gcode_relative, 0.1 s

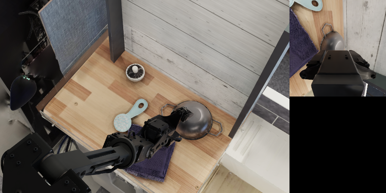R 335 -45 66, 74 -8 -67, 66 -7 74, 55. Camera 32 -173 862, 35 26 -90, 59 -81 0

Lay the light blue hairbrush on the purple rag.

G91 G1 X1.6 Y1.4 Z1.4 A0.0 B-0.2 C0.3 S54.2
